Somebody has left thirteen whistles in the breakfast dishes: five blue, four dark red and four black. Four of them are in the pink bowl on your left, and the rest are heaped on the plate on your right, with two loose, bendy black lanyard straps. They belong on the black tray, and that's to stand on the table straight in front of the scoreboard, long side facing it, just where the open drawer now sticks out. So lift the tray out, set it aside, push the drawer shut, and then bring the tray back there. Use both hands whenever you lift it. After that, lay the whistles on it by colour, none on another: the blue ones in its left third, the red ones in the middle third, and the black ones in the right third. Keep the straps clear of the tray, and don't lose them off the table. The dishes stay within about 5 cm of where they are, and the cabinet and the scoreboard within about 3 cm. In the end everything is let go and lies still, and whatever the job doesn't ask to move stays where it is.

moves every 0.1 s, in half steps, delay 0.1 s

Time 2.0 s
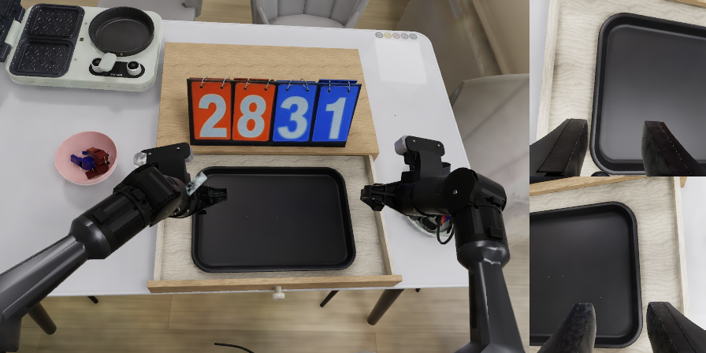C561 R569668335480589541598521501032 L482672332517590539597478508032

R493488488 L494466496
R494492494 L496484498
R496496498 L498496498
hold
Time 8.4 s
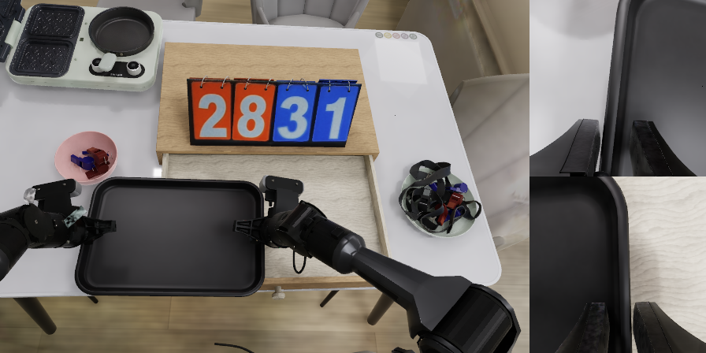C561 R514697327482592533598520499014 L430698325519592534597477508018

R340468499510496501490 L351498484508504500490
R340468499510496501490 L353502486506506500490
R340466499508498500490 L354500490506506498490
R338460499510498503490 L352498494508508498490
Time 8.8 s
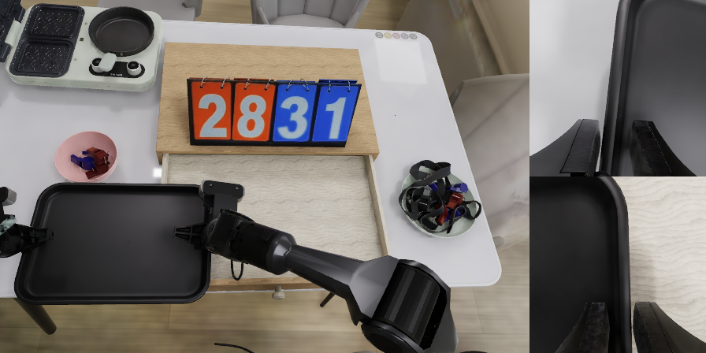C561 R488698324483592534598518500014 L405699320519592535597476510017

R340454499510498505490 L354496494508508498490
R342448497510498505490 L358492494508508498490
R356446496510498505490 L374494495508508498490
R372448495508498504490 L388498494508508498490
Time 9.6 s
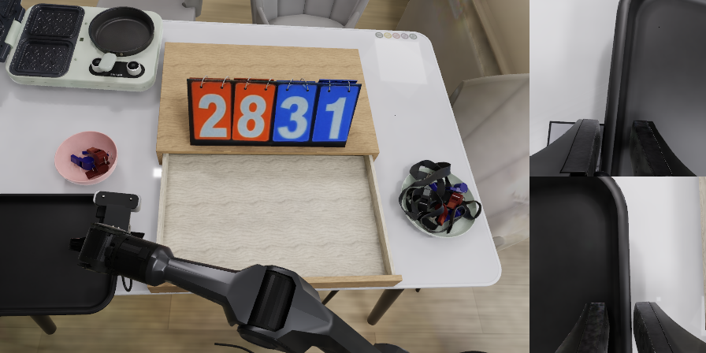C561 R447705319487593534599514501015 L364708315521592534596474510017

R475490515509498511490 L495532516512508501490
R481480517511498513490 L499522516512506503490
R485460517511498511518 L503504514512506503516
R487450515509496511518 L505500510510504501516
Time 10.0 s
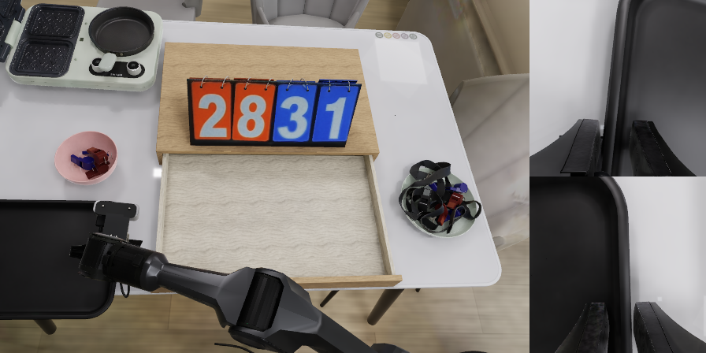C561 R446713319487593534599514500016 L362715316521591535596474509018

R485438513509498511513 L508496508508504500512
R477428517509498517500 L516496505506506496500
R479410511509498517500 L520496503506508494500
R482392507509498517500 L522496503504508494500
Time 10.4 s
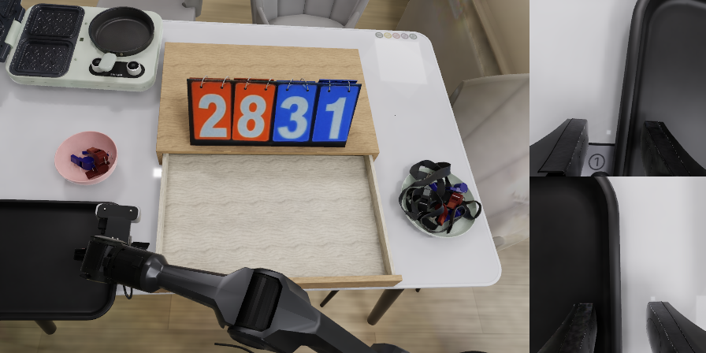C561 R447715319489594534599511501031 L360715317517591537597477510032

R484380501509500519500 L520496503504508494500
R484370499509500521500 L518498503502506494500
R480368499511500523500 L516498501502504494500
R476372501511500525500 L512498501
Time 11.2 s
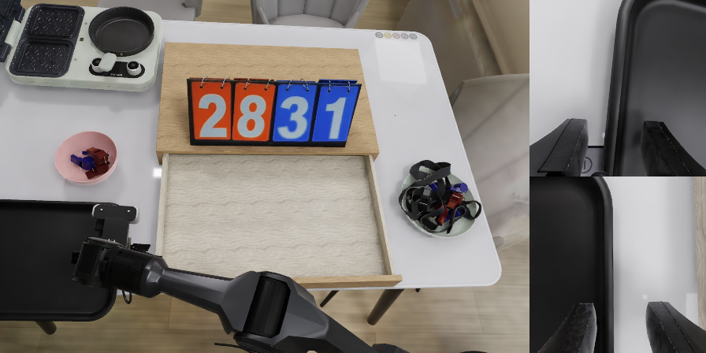C561 R450707315493594534600507502031 L362714317521590539596474506032

R473410515509500525500
R473408517511500525500
R475420515509500523500
R479444511507500516500
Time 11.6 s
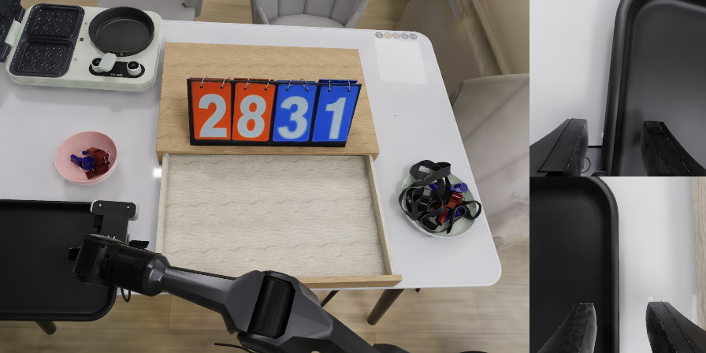C561 R449702316489593535599511502031 L362714317522590538596474506032

R484470507505500510500
R490490505
R494498502
hold
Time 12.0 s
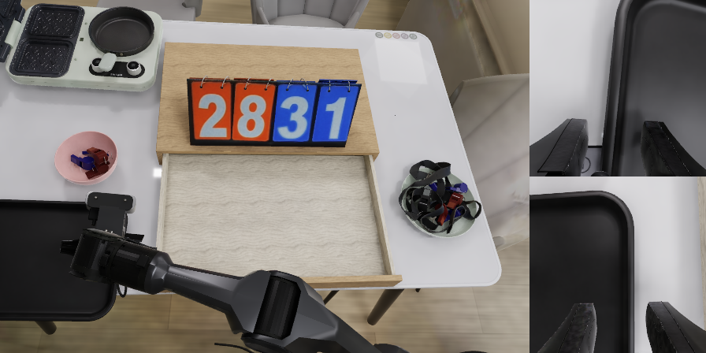C561 R446696317484591537599517502031 L362714317522590538596474506032

hold
hold
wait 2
R523506483498492498500
R548510465498484494500
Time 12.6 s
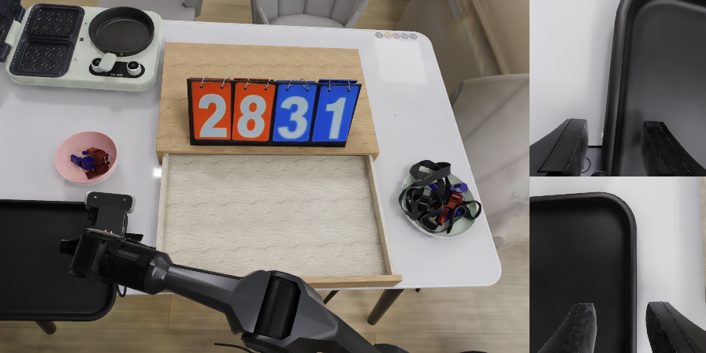C561 R446696317483591537598517503031 L362714317522590538596474506032

R581514438499472490500
R602516421499464490500
R619520410499458488500
R625524409497454486500
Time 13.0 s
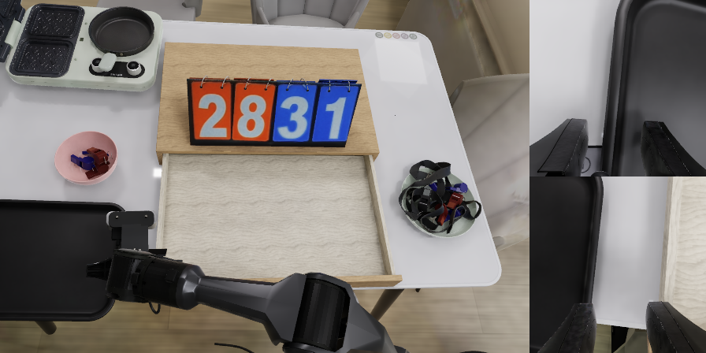C561 R460697307482592534598513517031 L362714317522590538596474506032

R630536425497470484500
R631548441499486484500
R634562465499508484500
R635572481501526484500
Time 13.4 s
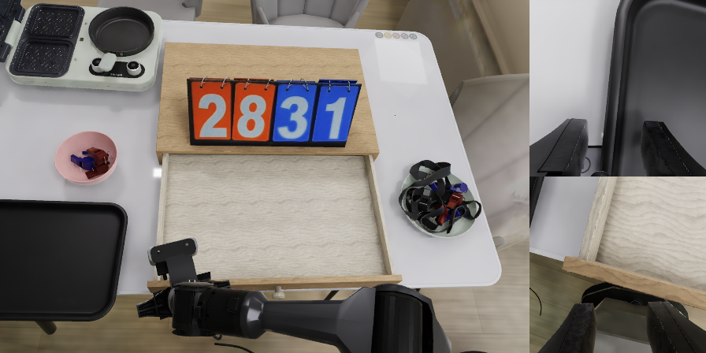C561 R481698295481593531594509532031 L362714317522590538596474506032

R637578493501536484500
R638580498501540482500
R624572511501536482500
R613566524501534482500
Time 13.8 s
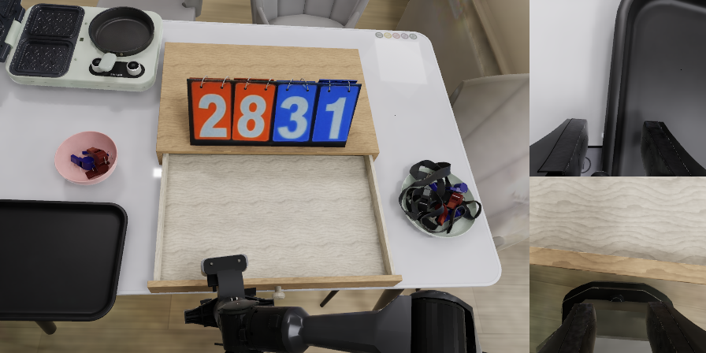C561 R501706294489593535599506515031 L362714317522590539596474506032

R580550546503524482500
R557540561505514482500
R538532572507508484500
R532532580507504482500
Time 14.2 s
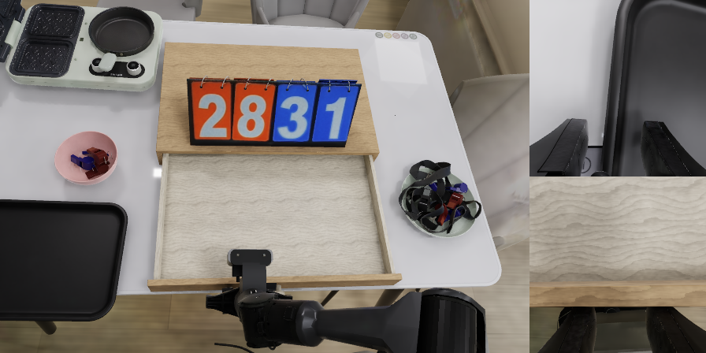C561 R509709300492592539600507505031 L362714317522590539596474506032

R530530608511504481500
R527528630515506479500
R524526644515506481500
R522524647515504481500
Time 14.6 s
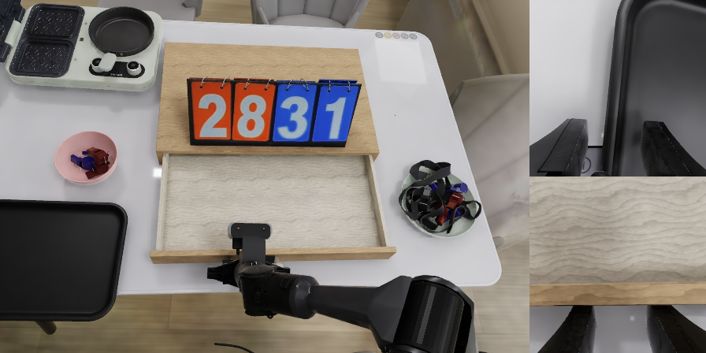C561 R508709317492589546600507505031 L362714317522590539596474506032

R522522649515504483500
R520520647515504485500
R518518649515504487500
R516516649515504487500
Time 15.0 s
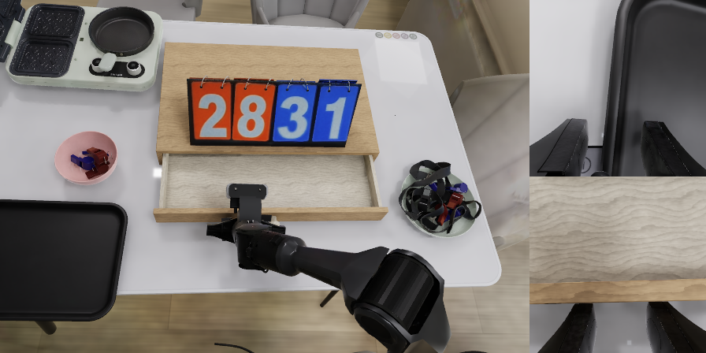C561 R507710340494584554600505504031 L362714317522590539596474506032

R516510639515504489500
R515504627513504489500
R519502599509504490500
R520502579505504490500
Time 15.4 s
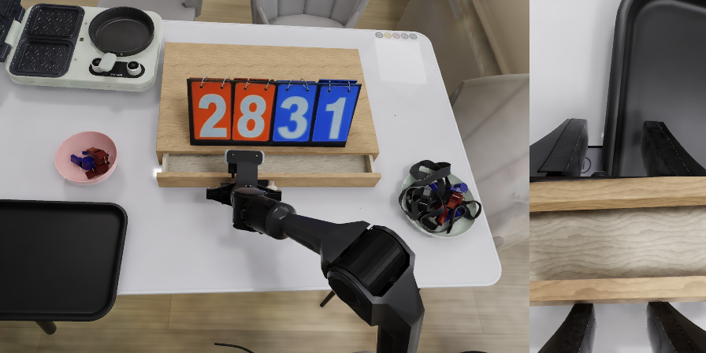C561 R506710360496580560600502504031 L362714317522590539596474506032

R520500565500504492500
R519498563500504492500
R520500545500504494500
R520500529500504494500
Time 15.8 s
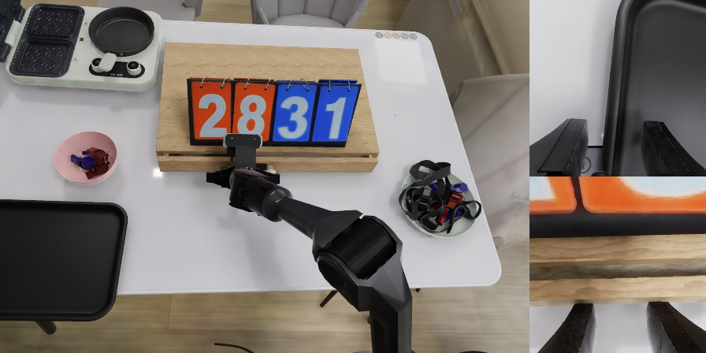C561 R506710369497579561600501504031 L362714317522590539596474506032

R521500519500504494500
R521500517500504494500
R521500517500504494500
R521500517
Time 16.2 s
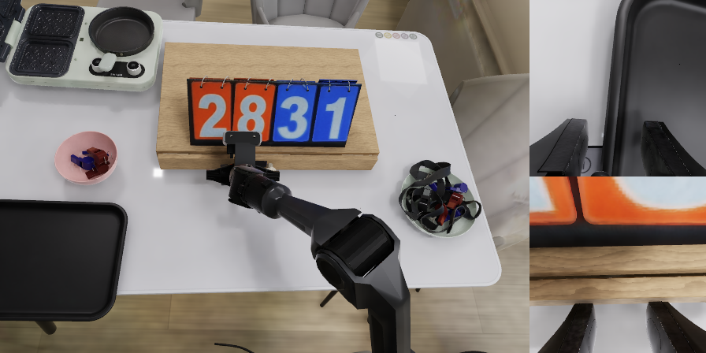C561 R506710370497579561600501505031 L362714317522590539596474506032

R521500515
R519500513
R519500513
R517500513
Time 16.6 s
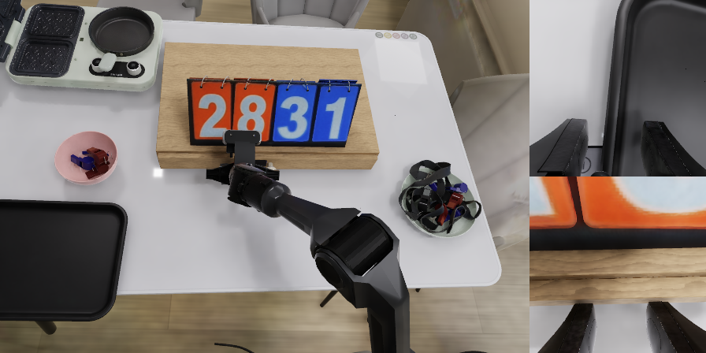C561 R506710370497579561600500504031 L362714317522590539596474506032

R517500513
R517500513
R517500513
R517500513
R517500513
R517500511
R517500513
R507496488498502500500
R496492462496502502500
R470482428492502504500
R444476395486500507500
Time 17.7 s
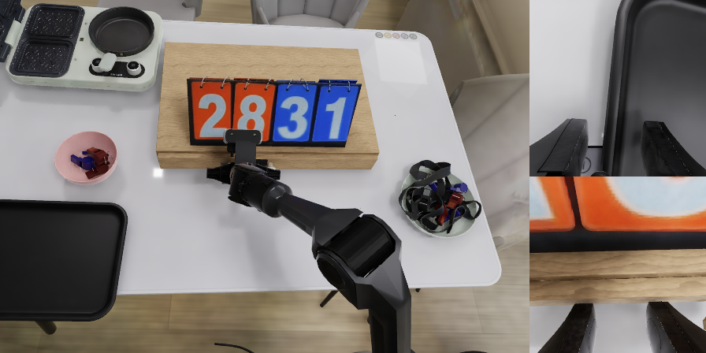C561 R506708370497579561600500504031 L362714317522590539596474506032

R407488373481500509500
R387500368477500511500
R379506371477500511500
R375504377479500511500
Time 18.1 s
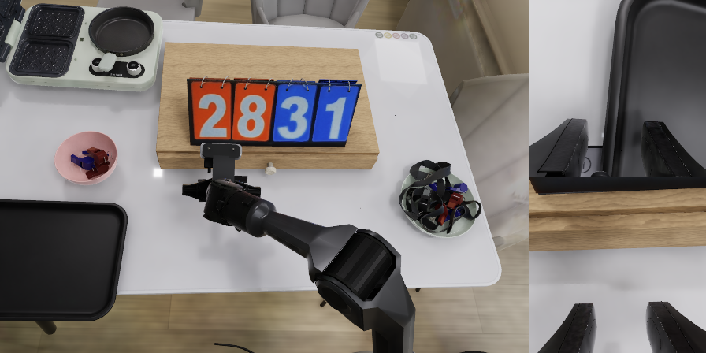C561 R492703354494583556600505505031 L362714317522590539596474506032

R377510377477500509500
R377514377477500509500
R379512377477500509500
R379510375477500509500
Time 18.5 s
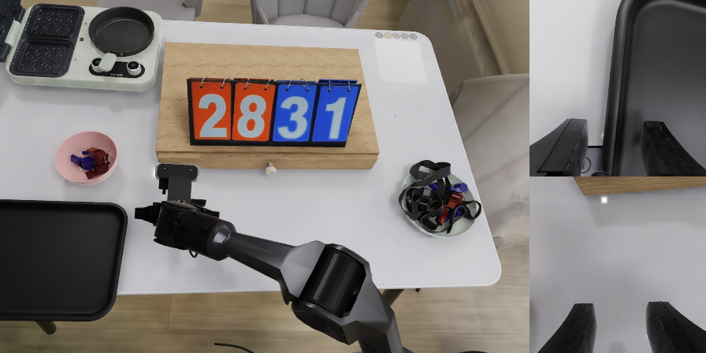C561 R471701337488587549599512505031 L362714317522590539596474506032

R384510382480500507500
R390512386480500507500
R418532419484500503500
R441552451488500501500
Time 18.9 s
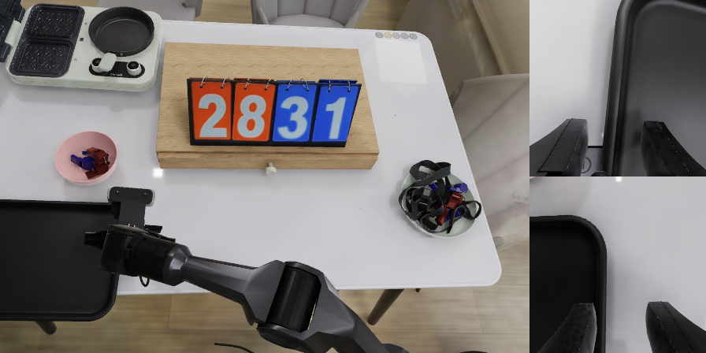C561 R451701322483590541599517504031 L362714317522590539596474506032

R465562480492500500500
R478562493
R484552497 L502502500
R482546501 L500504500
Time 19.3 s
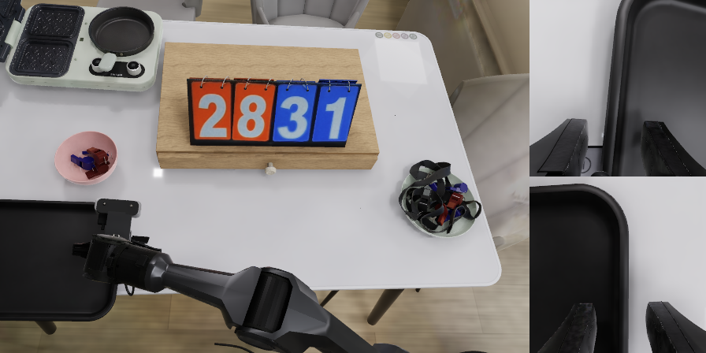C561 R447711321485591539599515503031 L362714317522590539596474506032

R482528493498500506500
R485512487498500506500
R487502481
R489500481
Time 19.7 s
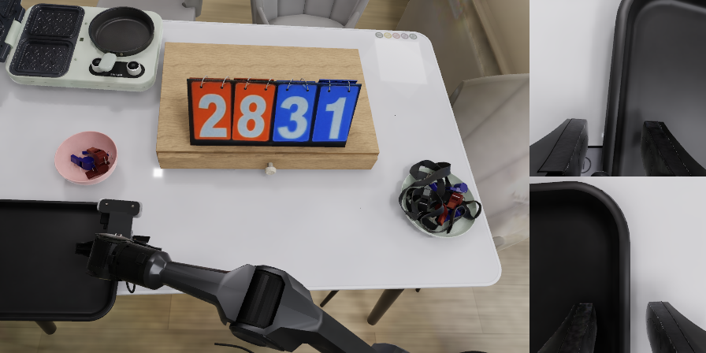C561 R446715323485591538599515503031 L362714317522590539596474506032

R489500481
R491500481498500504468 L500502500500500500468
R493500482498498502468 L500502500500500500468
R495502484498498502484 L502502500500500500484
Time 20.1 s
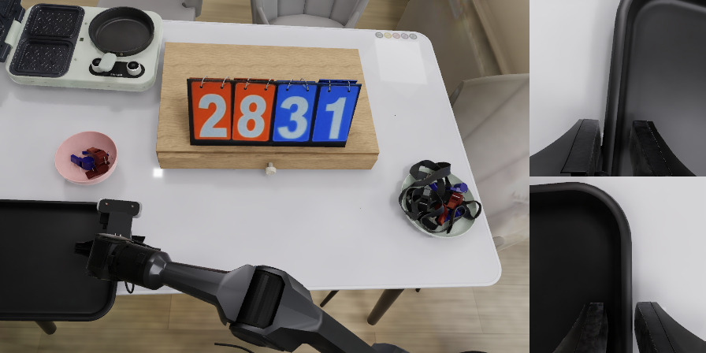C561 R445715323484591538599517501016 L362714317521590538596474506017

R495502484498494500485 L502500500500500500485
R495502484498496500486 L502500500500500500485
R495502486498496500486 L502500500500500500485
R495502486
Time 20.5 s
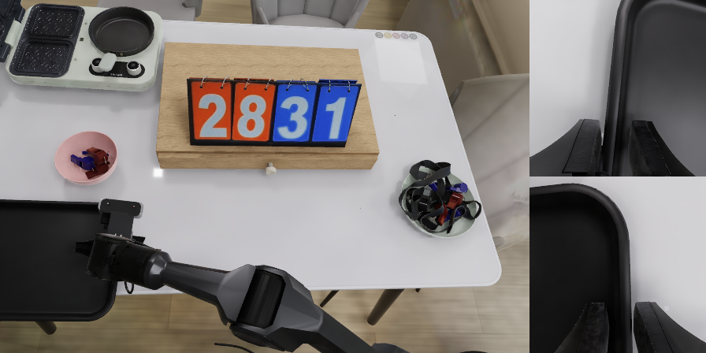C561 R445715323484591538598518500015 L362714317521590539596474506016

R495502488
R495500488
R495500488
R497500490
R497500490
R496500492
R496500492
R496500494
R496500494
R498500494
R498500496
R498500496
R498500496
R498500496
R498500496
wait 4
R510482499 L512480501
R522462499 L524460501
R550460505 L552456507
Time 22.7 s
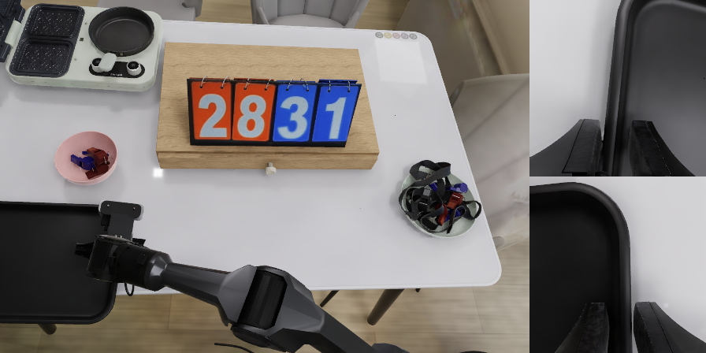C561 R446715321484592536599517500015 L363714316521590538597475506016

R569462516 L573456516
R601480524506496500490 L603470524
R621496531508496502490 L623484527
R636506535508496502490 L641490530506498500490
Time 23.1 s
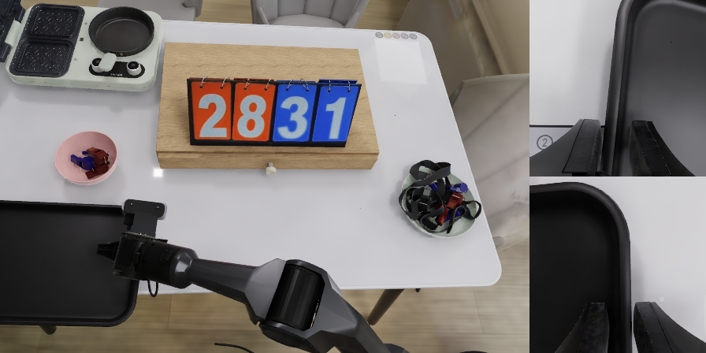C561 R460710320485593535599517498015 L377710316522591535597474506016

R642510538508496502490 L647492530506496500490
R646510538508494502490 L649492530506496500490
R646510538508494502490 L649494530504496500490
R646512538508494500490 L647494530504496500490
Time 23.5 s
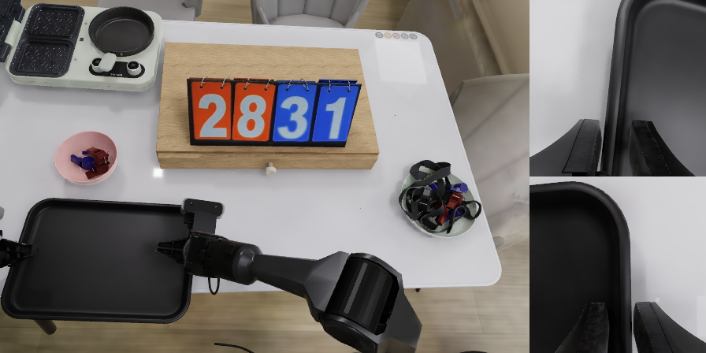C561 R486711322484592535598517498015 L403709318521591536597475505016

R644510538508494500490 L647494530504494500490
R644510538506494500490 L647492528504494500490
R646510538506494500490 L647492526502494500490
R646510536506494500490 L647490528502494500490
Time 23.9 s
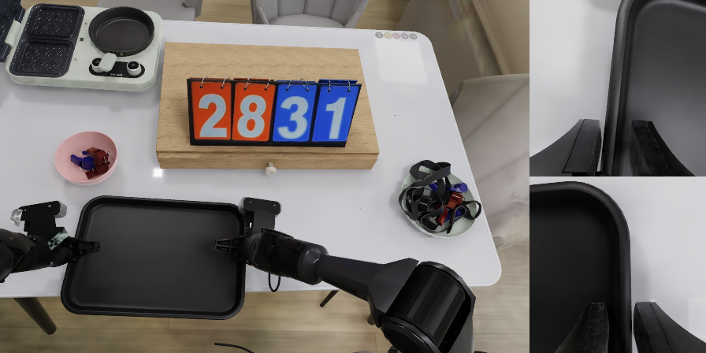C561 R512711324484592535598518498015 L429709320521591536597476505016

R648510536506494500490 L649488530504494500490
R642510542506496502490 L644486542506498502490
R596510539506496500490 L592490543508498502490
R590508541506498500490 L591490549510500503490
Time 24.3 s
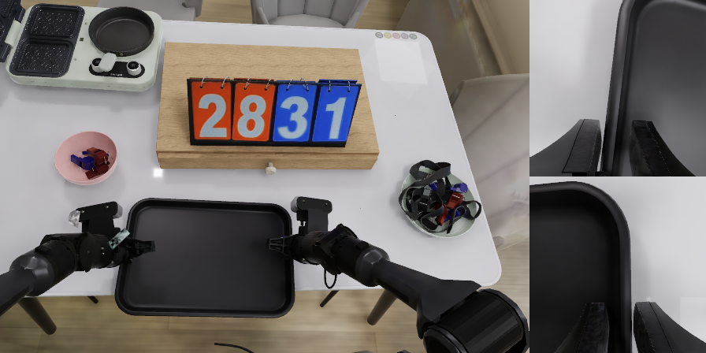C561 R535711325482592534598520500015 L452709320519593533597477509016

R566506536 L562492547512502503490
R582512539 L579494556512502503490
R596516541 L593496561510504503490
R612522546 L608496570510504501490
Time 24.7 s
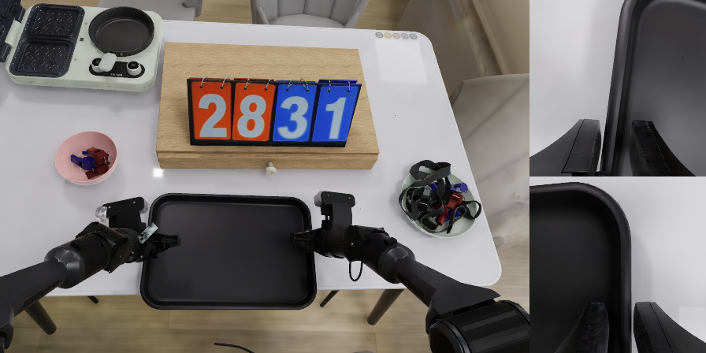C561 R546711330479590538598521504015 L463709324517592534597478511017

R614528546494504500490 L610498570508506502490
R596534539490502501490 L593502563508506502490
R578538530490502503490 L577502556508506502490
R551548517488504505490 L550514543510508503490
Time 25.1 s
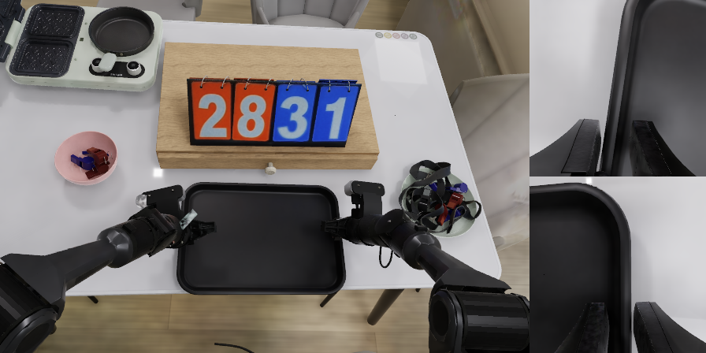C561 R562712338481589541598519504015 L478711331517593534597478512017

R532558506488504505490 L530522534510510503490
R518548497488504507518 L516512529512510503516
R516536495490506507518 L512496531512510503516
R500500500500500500513 L500500500500500500512
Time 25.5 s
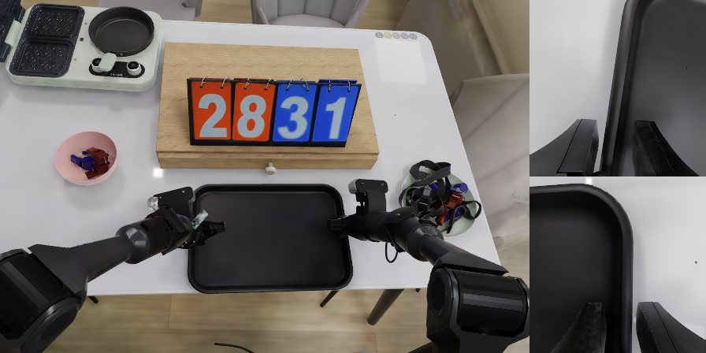C561 R564715341480589541598516512024 L482715331515593532596479516025

R500500500500500500500 L500500500
R508506498496508504500
R518520493489516509500 L496500506
R521524491485524513500 L496500508504506502500
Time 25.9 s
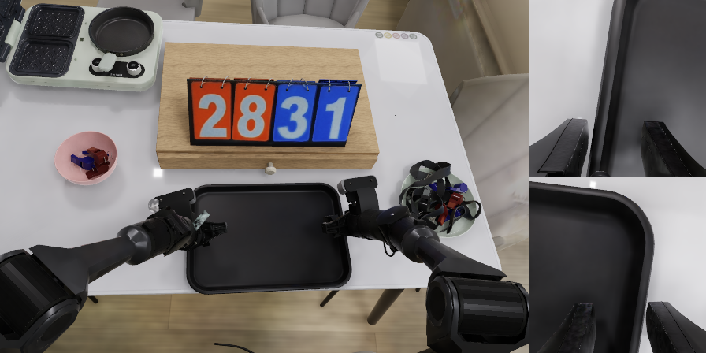C561 R561712342480587545596508526032 L482715331516594531596478518032

R523524489483526515500 L496500508504506502500
R523524489483528515500 L495500510504506504500
R523524491483528515500 L495500510504506504500
R521524491485526513500 L495500510504506504500
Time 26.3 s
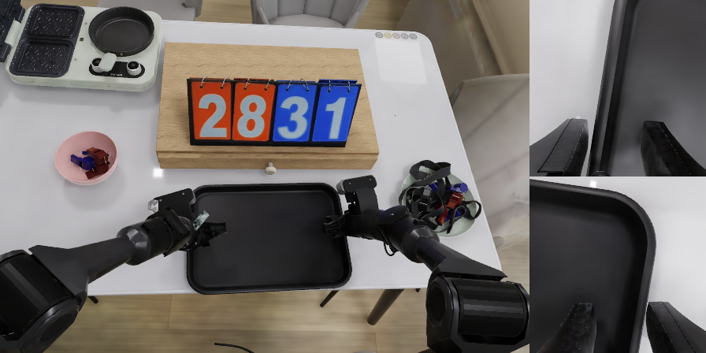C561 R562713342480588544596508526032 L482715330516594531596477519032

R514518495489520511500 L497500510504506504500
R508508498494514508500 L498500508
R504502500498510506500 L498500508
R500500502498506504500 L500500506
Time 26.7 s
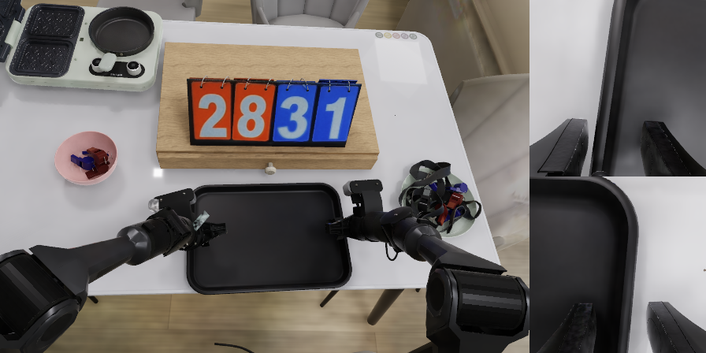C561 R564715341480589541598513518032 L482715331515594531596479517032

L500500506
L500500504
hold
hold
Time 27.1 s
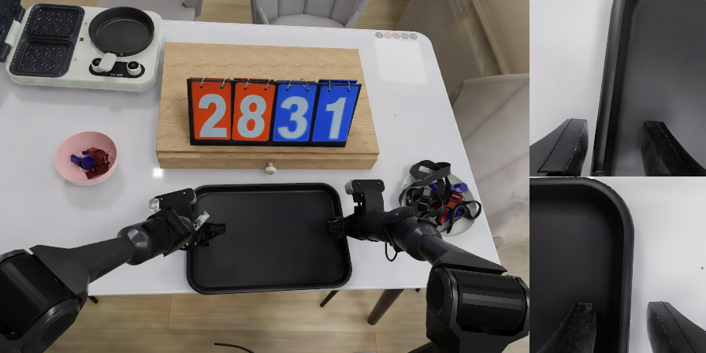C561 R564715341480589541598515514032 L482715331515594532596479516032

hold
hold
R505474490 L496474494
R511448481 L493450488
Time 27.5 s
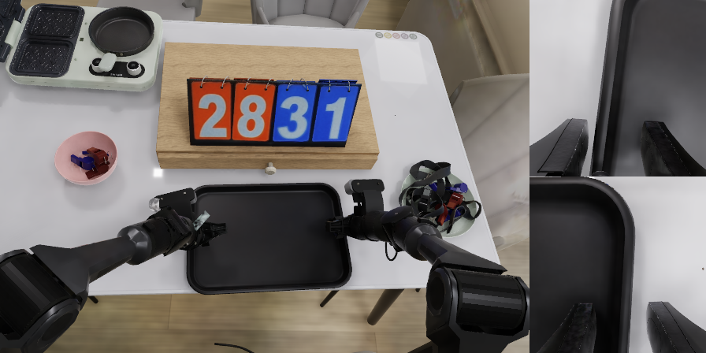C561 R564715341480589541598515515032 L482715331515594532597479516032

R521418473 L485422481
R531398474 L479398477
R562398495500520492508 L454402499502500500500
R587404519495538486508 L431414522504504506500
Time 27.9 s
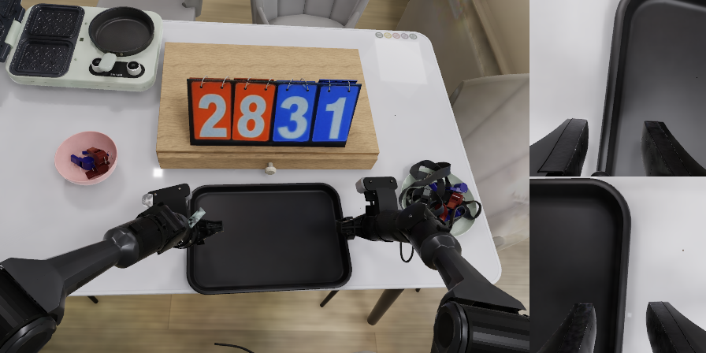C561 R567703336479590539597516516034 L479704329515594531597480515032

R620414547491558479514 L401438555503506510500
R641418564487568475511 L384454574505508514500
R646432570487570473515 L375462585505510514500
R646442570487568473510 L375462587505512514500
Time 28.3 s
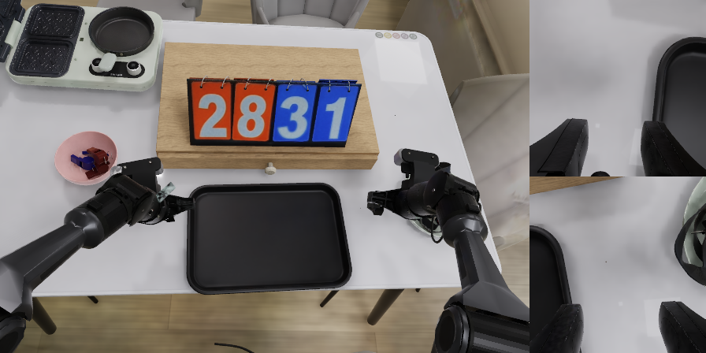C561 R586690343500594533599505486052 L463695338510594533598486512032

R623454559491556477510 L379468586505512516506
R602462548495546480506 L385472582505512514506
R562472529501526486500 L408478567503510512500
R533476516505512490500 L427480554504508508500
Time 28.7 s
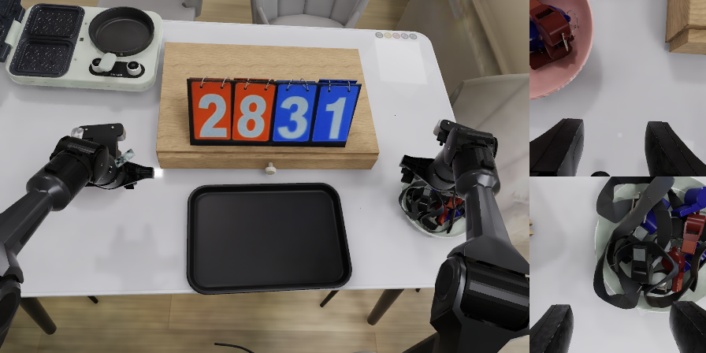C561 R604685351519596521590492456064 L442692353503594534600495505037

R518478509506504492500 L460484530504504504500
R512478509508500492500 L487484513
R511478511508498492500 L502484504
R511478511508498492500 L504482504
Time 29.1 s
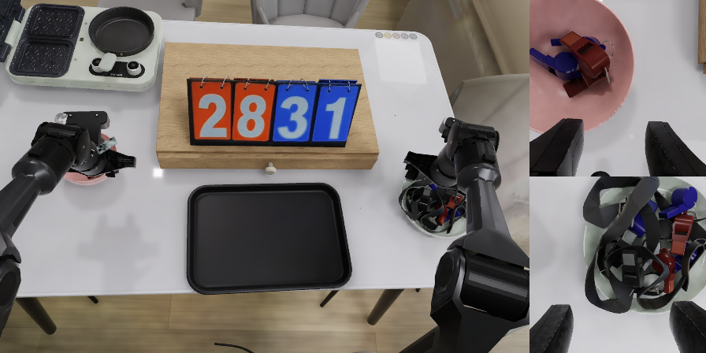C561 R606685351520596518588490453064 L435692358501594534600498502037

R509480511508498492500 L506482502
R508482508508498494500 L506482502
R504486508506500496500 L506484502
R502492504 L504486502
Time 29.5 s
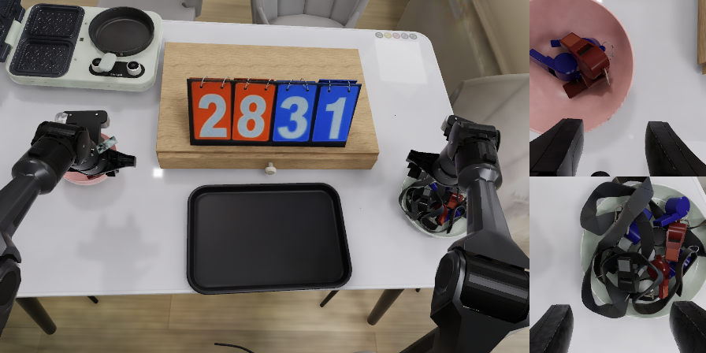C561 R607683352523595521588489453064 L435692358501594534600498502037

R500496502 L502488500
L502492500
hold
hold
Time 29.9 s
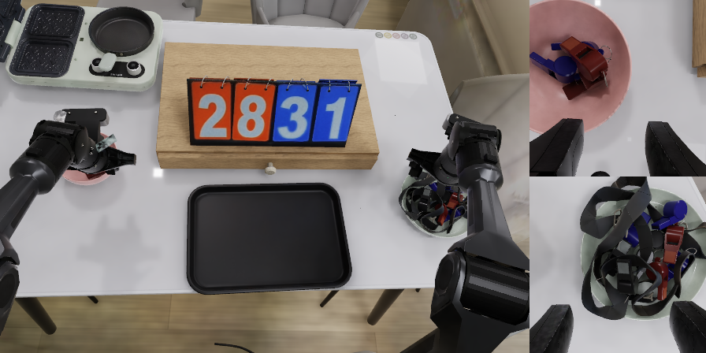C561 R607683353523595521587489453064 L435690358502594535600497503037

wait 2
R529502490504500506500 L470500502
R557502479505500510500 L438500505
R578504470507500514500 L413500507500498500500
R582508466507498518500 L405500507
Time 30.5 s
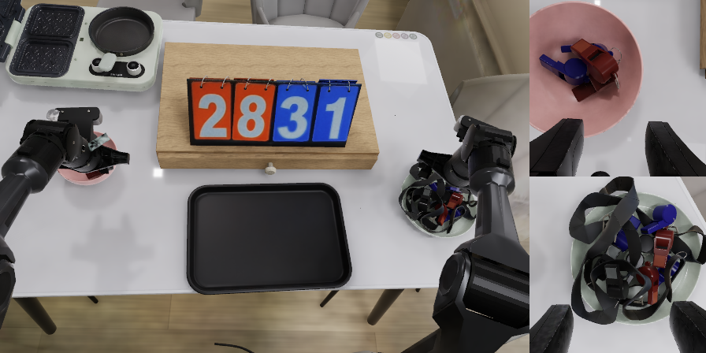C561 R614682351521595524587493451064 L430690359502594535600497502037

R551508479505498514500 L438502505
R520508493503498510500 L470504502
R500508502502498506500 L492506502
R494510506502498506500 L500508502
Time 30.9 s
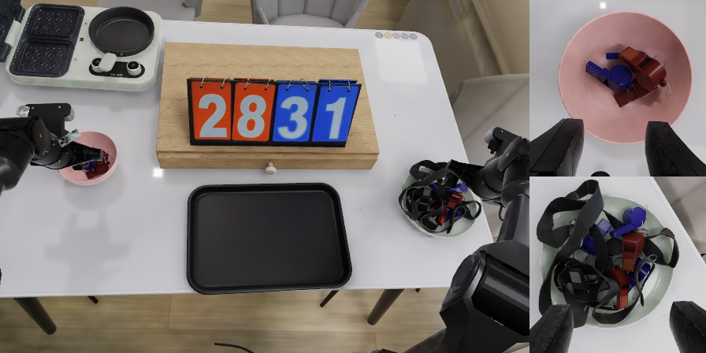C561 R623682347517595526587498451064 L420689359502593536600497503037

R494510506 L500508502
R494510506 L500508502
R496508504 L500506500
R498506502
